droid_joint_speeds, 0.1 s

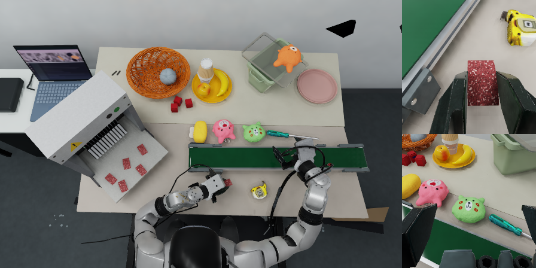R joints -29 -67 -27 4 39 57 46, 351 -292 226, 84 34 -43, 38 -93 -1, 82. L joints -44 23 -44 -27 -52 61 10, 242 -98 66, 35 -78 -52, -91 -42 3, 25. Camera 79 -5 1034, 36 0 -93, 0 -100 0

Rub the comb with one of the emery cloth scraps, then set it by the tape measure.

[0.00, 0.00, 0.00, 0.00, 0.00, 0.00, 0.00, 0.00, -0.10, -0.43, -0.33, 0.35, 0.19, -0.11, 0.06, 1.00]
